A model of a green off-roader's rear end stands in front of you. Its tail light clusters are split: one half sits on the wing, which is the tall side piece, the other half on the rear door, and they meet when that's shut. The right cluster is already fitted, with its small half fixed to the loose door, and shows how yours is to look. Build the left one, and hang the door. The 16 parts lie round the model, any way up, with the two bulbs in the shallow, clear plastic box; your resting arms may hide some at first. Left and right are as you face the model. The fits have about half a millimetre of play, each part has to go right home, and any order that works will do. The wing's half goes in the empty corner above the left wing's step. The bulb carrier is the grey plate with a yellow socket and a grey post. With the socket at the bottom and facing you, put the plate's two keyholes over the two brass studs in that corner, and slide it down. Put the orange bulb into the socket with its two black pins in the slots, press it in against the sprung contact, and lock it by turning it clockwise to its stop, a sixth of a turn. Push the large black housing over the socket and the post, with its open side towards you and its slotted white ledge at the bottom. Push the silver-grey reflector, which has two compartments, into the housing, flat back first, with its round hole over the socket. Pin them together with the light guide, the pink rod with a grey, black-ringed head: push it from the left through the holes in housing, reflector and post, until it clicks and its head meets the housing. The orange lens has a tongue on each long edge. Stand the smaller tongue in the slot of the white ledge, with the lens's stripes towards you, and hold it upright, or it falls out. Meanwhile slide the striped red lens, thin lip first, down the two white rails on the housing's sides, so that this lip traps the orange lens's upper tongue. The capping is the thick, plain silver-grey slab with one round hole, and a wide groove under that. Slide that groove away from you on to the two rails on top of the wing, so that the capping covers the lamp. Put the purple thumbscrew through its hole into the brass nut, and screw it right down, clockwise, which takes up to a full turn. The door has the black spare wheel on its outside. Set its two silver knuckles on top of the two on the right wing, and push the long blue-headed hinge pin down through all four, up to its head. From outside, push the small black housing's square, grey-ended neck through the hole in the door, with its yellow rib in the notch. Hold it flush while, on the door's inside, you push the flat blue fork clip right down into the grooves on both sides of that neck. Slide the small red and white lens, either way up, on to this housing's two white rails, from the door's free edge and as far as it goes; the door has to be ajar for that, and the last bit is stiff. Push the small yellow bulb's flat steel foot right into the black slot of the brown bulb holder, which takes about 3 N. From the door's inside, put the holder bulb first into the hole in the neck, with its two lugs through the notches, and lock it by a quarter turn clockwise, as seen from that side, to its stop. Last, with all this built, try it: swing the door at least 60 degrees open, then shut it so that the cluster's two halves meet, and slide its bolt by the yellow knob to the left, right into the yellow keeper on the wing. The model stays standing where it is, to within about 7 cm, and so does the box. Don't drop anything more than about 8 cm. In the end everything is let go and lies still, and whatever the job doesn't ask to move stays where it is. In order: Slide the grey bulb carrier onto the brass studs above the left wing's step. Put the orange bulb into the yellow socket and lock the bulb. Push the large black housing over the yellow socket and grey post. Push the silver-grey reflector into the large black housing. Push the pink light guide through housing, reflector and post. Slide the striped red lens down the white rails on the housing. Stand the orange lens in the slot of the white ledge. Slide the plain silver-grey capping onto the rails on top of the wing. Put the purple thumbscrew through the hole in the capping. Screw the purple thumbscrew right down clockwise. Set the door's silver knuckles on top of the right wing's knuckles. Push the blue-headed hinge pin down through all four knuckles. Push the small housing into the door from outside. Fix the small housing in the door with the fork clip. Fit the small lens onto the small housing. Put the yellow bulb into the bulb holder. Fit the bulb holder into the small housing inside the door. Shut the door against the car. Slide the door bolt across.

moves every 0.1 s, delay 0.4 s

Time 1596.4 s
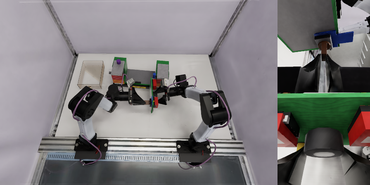C560 R525719365403524498496492600066 L511702346600496501496403475010

L500502502530498502491
L500502502529497502491
L500502502529497501491
L500502502529497501491
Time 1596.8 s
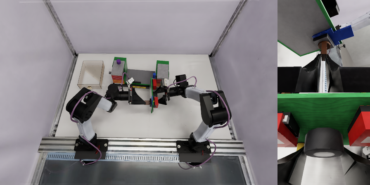C560 R525719365403524498496492600066 L511703346600496498496414449009

L500502502531496501491
L499501502533496501491
L499501502534496501491
L499501502534496500491
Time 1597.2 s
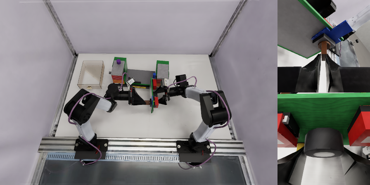C560 R525719365403524498496492600066 L511704346600497496495429430009

L499501502532496500491
L499501503531496500491
L499500503531496500491
L499500503531496500491
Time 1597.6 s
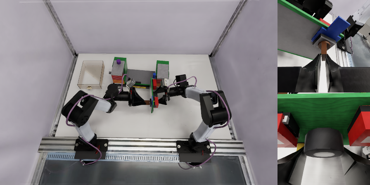C560 R525719365403524498496492600066 L511705346600498495495447416009

L499500503531495500491
L499500503533495500491
L499499503534496500491
L499499503535496500491
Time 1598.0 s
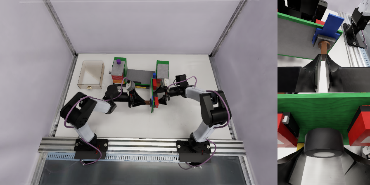C560 R525719365403524498496492600066 L511706346600498494494469405009

L499499501530497500491
L499500499524497500491
L499500500517497500491
L499500500511497500491
